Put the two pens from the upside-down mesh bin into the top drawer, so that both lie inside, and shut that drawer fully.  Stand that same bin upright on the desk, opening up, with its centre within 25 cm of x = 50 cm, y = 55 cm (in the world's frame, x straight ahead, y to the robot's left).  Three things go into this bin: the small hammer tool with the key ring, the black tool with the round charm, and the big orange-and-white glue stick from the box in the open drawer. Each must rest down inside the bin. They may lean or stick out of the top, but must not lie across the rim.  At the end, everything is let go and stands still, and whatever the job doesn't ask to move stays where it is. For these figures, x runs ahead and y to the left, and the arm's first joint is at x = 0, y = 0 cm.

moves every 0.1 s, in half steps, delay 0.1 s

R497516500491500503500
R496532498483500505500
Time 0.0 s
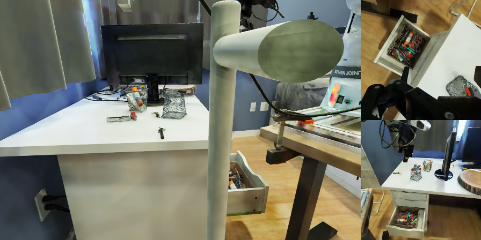C518 R566490461495594467424475440088e643379402

R490564495464500512500
R486590497451500516500
R480624499434502524500
R473644503424504527500
R466662510421508536500
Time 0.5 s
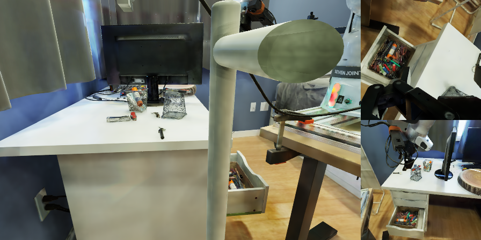C518 R565503457487583446426455450088e634381415

R461674517422512543500
R458682517429518550500
R457684519436524558500
R456682520449530562500
R454680518457536565500
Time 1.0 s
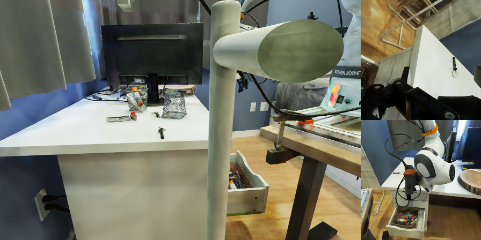C518 R561534455461546420440422485088e614402452

R449676518471542568500
R449674518481548570500
R447666520492550568500
R446658521501552565500
R448640521508550558500
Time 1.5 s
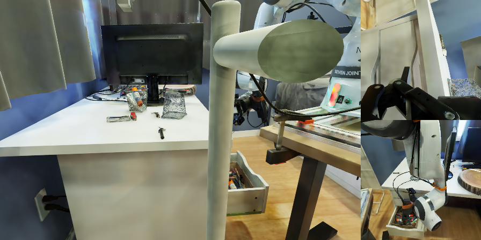C518 R555567455429513431474404509088e616441479

R451626524513546554500
R457604524513540546500
R463588524513536540500
R468568525509528533500
R475552523509524527500
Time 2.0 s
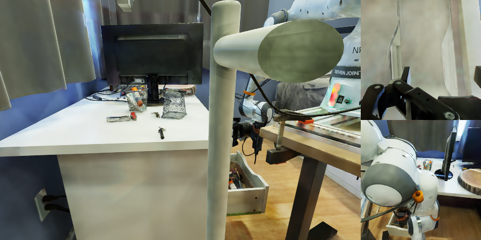C518 R549589455413495451502400505088e625473483

R482532522507516519500
R488516519504510513500
R491504520503506509500
R492498518501504507500
R495496515501504507500
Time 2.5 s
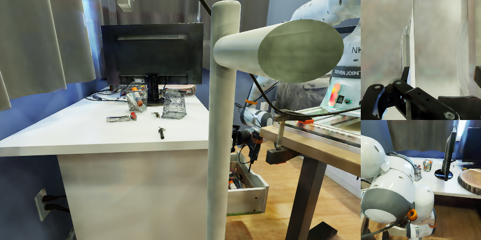C518 R547595456410490457510401502088e627484481

R497496511500504506500
R498498507
R501500504
hold
hold
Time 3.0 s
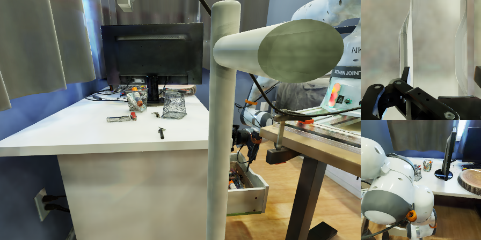C518 R546594457410488458513401502088e628485481

hold
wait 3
R486500494
R475500488
R457504480
R446508472
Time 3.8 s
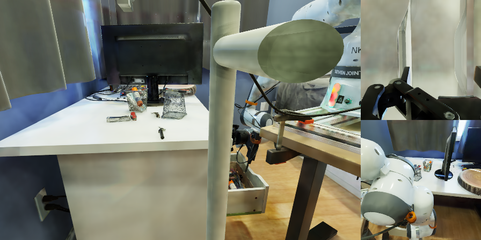C518 R545593458410486460514401502088e628485481

R447514470
R453518470504496496500e452502487
R461518476506496495500e454500489
R468516478506496495500
R478510482503496494500
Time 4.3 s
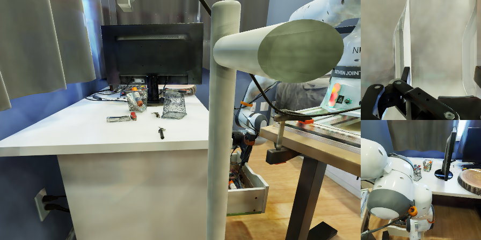C518 R536593454409485460516401502088e623486479

R485504487503496494500
R488498490503498494500
R488492490503498494500e473474501
R482494487503496494500e468474498
R478494480503496494500
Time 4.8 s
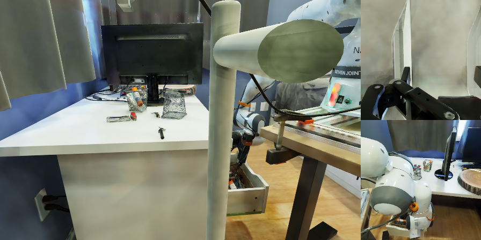C518 R533593453409485461516401502088e620486479

R479496475503494494500
R482500478503494494500
R489500483503494494500
R495500489503496494500
R497500491503496494500
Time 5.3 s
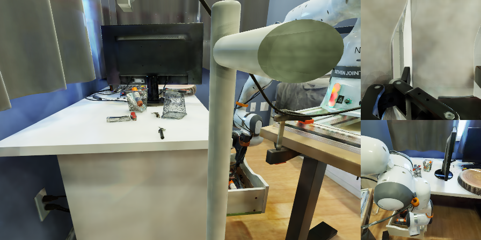C518 R529593451409485460516401502088e617486478

R499500493503496494500
R499500493503496494500
R499500493503496494500
R499500493503496494500
R500502492503496494500
R502500493
R504500496
R504500499
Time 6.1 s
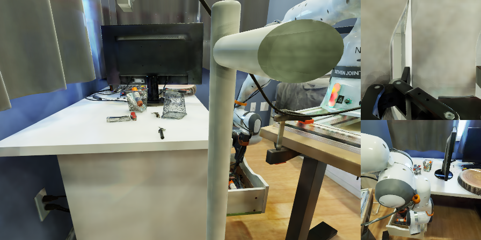C518 R528592450410487458514401501088e616484478

R506502500
R504502502
hold
hold
R499500501499502501460
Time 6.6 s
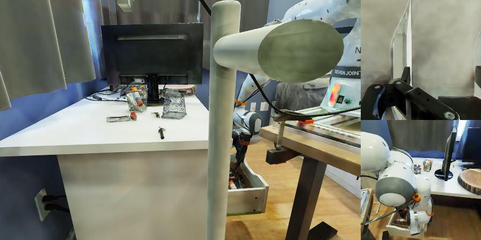C518 R529593450410488458513401501088e615484478

R499500501499502501460
R500500500499500501460
R500498500499500501460
R521498502499500501460
R545498504499500501460e506496503
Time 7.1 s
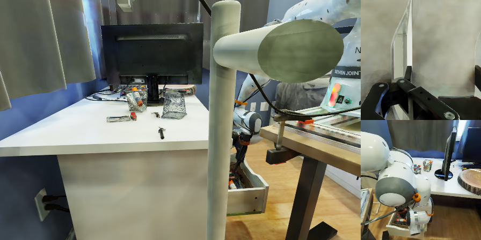C518 R529593450410489458512401501082e616483478

R578498507e518494508
R609500510
R627500512
R634500511
R637500511
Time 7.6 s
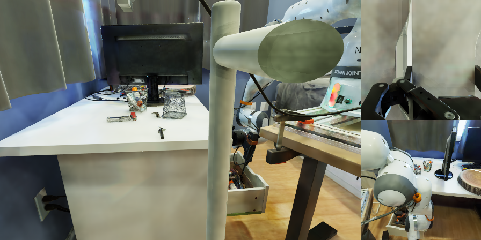C518 R541593451410488458512401501082e618482479

R637500511
R635500512
R634502511
R623502511
R613502509
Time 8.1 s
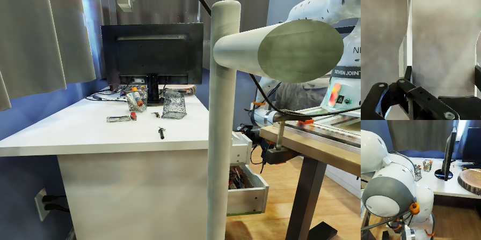C518 R563593453410488459512401501082e626481482

R595502507
R580502507
R555502503
R537502501
R524502499e525508501
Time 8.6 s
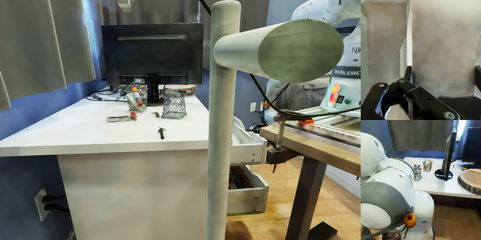C518 R577593455409488460512401501082e633482483

R518502499
R516502499
R516502499
R510502499
hold
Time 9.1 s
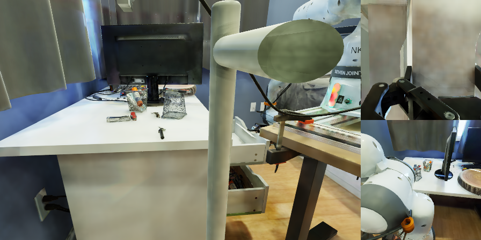C518 R579593455409488459512401501082e635482483

R496502498
R492502497
R490502498
R490502498
R490502498
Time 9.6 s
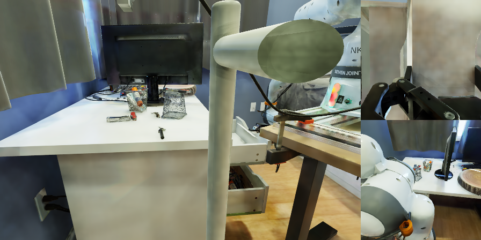C518 R580593455410488458513401501082e636482483

R490502498
R490502498
R493502498
R496502498
hold
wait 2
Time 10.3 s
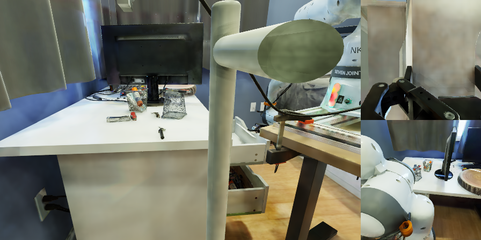C518 R579593455410487458513401501082e636483483

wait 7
R501504499499502499514
R501504499499502499507
R501510499500502497507
R503518500
R508520506502502490500
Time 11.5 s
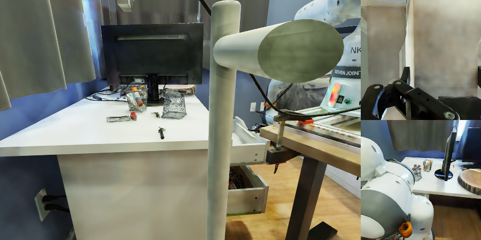C518 R578593454410486458514401502089e636483483

R513522507502502484500
R518526508504500469500
R522528509504500455500
R531530509507500438500e461384520
R535530511511500424500e442354517
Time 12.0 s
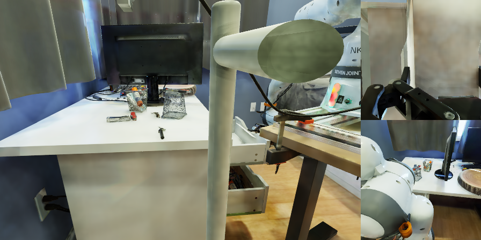C518 R579594453409490459510401503089e635481483

R541522511512500414500
R544514511513500408500
R544478511512498414500
R544444511511498421500
R535398508518496431500
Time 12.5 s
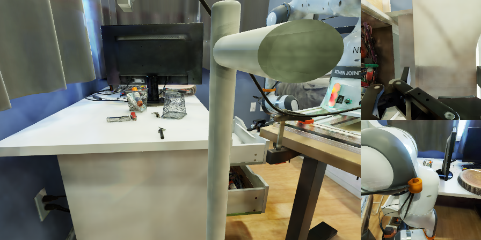C518 R582595454413526458472404500089e627457484

R525352504523492443500
R516316496530486450500
R509296492535482456500
R502290487538482459500
R499290482541480462500
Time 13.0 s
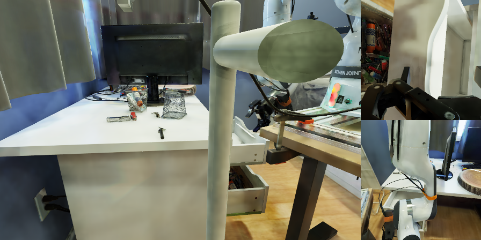C518 R582575458430556456445418482089e615422469

R485294476541476462500
R472300474542474460500
R433334475542472463500
R397366476542472463500
R375404478538470464500
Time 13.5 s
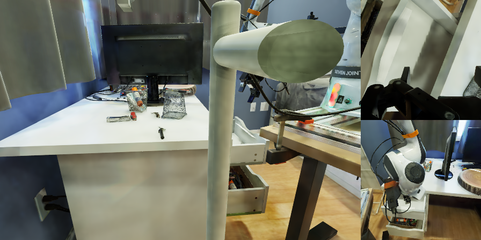C518 R572545459455580461434441453089e618389436

R366432483534468463500
R361450496531470466500
R355460510528470465500
R352464518525470465500
R348470520524470464500
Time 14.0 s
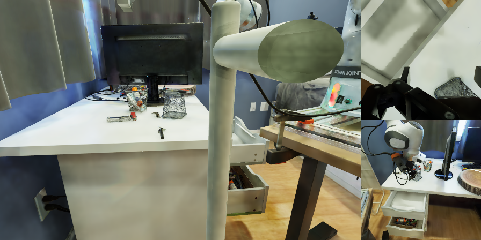C518 R543531455483595472439468428089e616385422

R352474518518472464500
R357476520515472464500
R372478522512474466500
R383480525511476468500
R403482525509480472500
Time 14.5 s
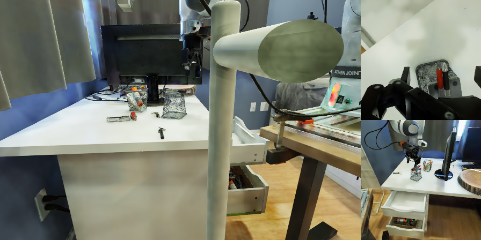C518 R515525456508598482451488414089e600393425

R417484523509484475500
R437486521509488480500
R450484517509490483500
R471486513506494489500
R488486511506496492500
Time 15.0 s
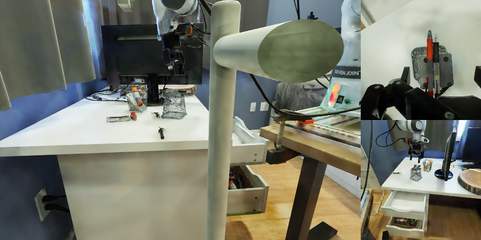C518 R500523458521597487459497409089e587404427

R501486510504498493500
R508484509503500494500
R510482507
R510482505
R507484502
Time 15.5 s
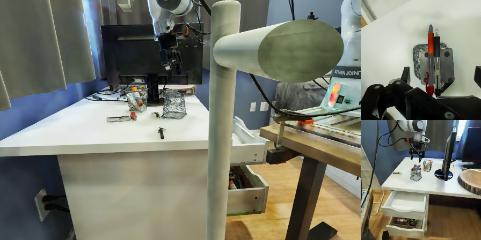C518 R499523459523597488459498409089e584407427

R506488497
R506492497
R506494497
R507494499
R506496500
